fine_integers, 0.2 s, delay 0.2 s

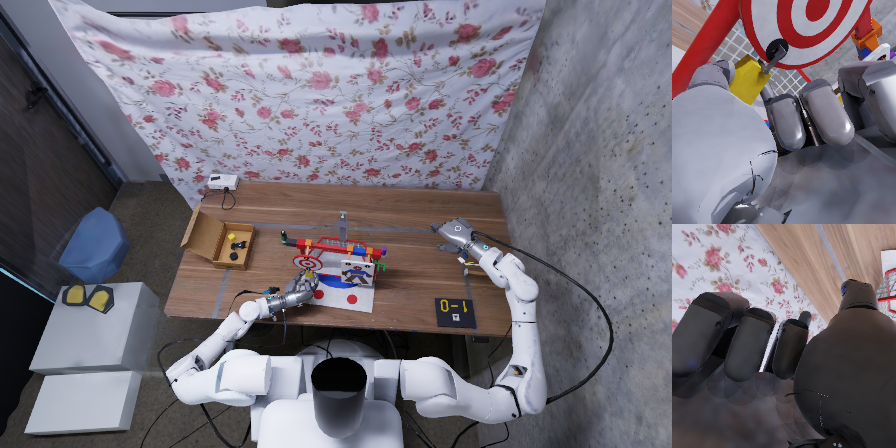R 518 -346 321, 41 13 -90, -86 -28 -43, 43, tips -43 -135 237, -42 -188 237, -13 -139 139, 5 -144 129, 24 -149 124. L 487 128 93, 98 -20 8, -21 -97 9, 28, tips -55 149 224, -56 188 225, -25 148 130, -6 152 122, 13 163 111. Camera -184 -19 1426, 56 3 -82, 3 -100 -1
51777,-34597,32077,-22367,16243,-3677,4250,-4330,-13465,23709,-4222,-18753,23729,-1294,-13874,13944,494,-14360,12933,2401,-14866,12376,48703,12818,9310,19938,-1165,21428,2835,-5550,14916,22431,-5597,18769,22539,-2485,14782,13015,-561,15183,12188,1261,16264,11096

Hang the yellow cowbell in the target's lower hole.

51756,-34589,32060,-22364,16244,-3676,4490,-4325,-13491,23706,-4222,-18751,23729,-1295,-13875,13944,494,-14360,12933,2401,-14866,12375,48927,13020,8434,19739,-1277,21374,0,-5546,14917,22431,-5588,18747,22534,-2489,14788,13004,-561,15184,12188,1260,16264,11096
